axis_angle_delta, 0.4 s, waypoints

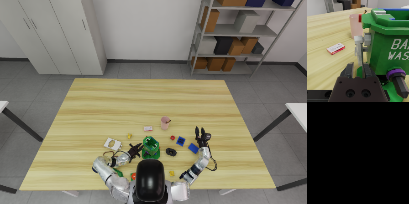R 374 -324 262, 100 0 9, -3 94 34, 37. L 327 63 96, 70 -63 -33, -66 -75 1, 16. Camera -130 5 1116, 65 -2 -76, 0 -100 3

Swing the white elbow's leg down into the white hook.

right position: 0.0 0.0 0.0; rotation: 0.53 -0.85 -0.07 0.1; gripper: 3.6
left position: -0.9 0.4 0.2; rotation: 0.07 0.00 -1.00 0.9; gripper: 1.5
